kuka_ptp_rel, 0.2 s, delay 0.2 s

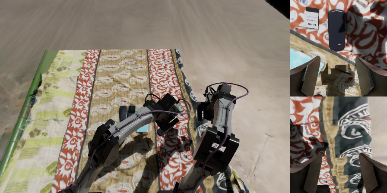R joints -29 107 94 -61 -7 -23, 342 -409 145, 30 -3 -95, -9 -100 0, 70. L joints -49 133 123 -52 5 11, 345 -182 108, 25 -41 -88, -87 -49 -2, 67. Camera -59 -61 881, 62 -2 -79, -2 -100 1

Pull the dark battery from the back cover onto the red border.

R: PTP_REL {A1 -0.02, A2 0.34, A3 0.22, A4 0.03, A5 0.16, A6 -0.01}
L: PTP_REL {A1 -0.01, A2 0.09, A3 0.15, A4 0.00, A5 0.00, A6 -0.01}
L: GRIP(67.9)
